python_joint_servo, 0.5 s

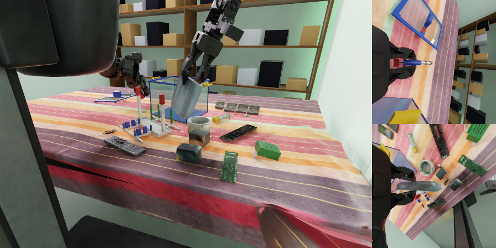R joints 49 -105 -42 -126 66 -59 3, 279 -219 200, -5 42 -91, -60 72 36, 31. L joints -49 32 -76 -85 91 5 61, 592 140 61, 73 13 -67, 17 -99 0, 18. Camera -361 -415 321, 88 28 -38, 31 -95 0
right.servo_j([0.854, -1.839, -0.733, -2.195, 1.158, -1.037, 0.044])
right.gripper.move(0.031)
left.servo_j([-0.853, 0.566, -1.335, -1.490, 1.580, 0.083, 1.062])
left.gripper.move(0.018)

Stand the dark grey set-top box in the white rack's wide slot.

right.servo_j([0.840, -2.045, -0.769, -2.237, 1.093, -1.008, 0.171])
right.gripper.move(0.000)
left.gripper.move(0.000)
